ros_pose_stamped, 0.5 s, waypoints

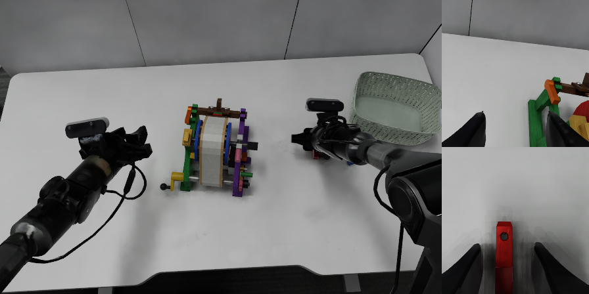R 426 -233 21, 44 -10 -89, -13 -99 5, 34. L 369 192 200, 81 -27 -52, -14 -95 28, 42. Camera 14 11 861, 43 0 -90, -4 -100 -2
right_pose: {position: {x: 0.4262, y: -0.2330, z: 0.0210}, orientation: {x: 0.971, y: -0.056, z: 0.230, w: 0.037}}
right_gripper: {position: 0.0344}
left_pose: {position: {x: 0.3694, y: 0.1919, z: 0.2004}, orientation: {x: 0.871, y: 0.006, z: 0.466, w: 0.157}}
left_gripper: {position: 0.0416}

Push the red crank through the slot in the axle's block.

right_pose: {position: {x: 0.4363, y: -0.2314, z: 0.0150}, orientation: {x: 0.969, y: -0.056, z: 0.237, w: 0.034}}
right_gripper: {position: 0.0343}
left_pose: {position: {x: 0.3696, y: 0.1913, z: 0.2008}, orientation: {x: 0.871, y: 0.005, z: 0.466, w: 0.156}}
left_gripper: {position: 0.0422}
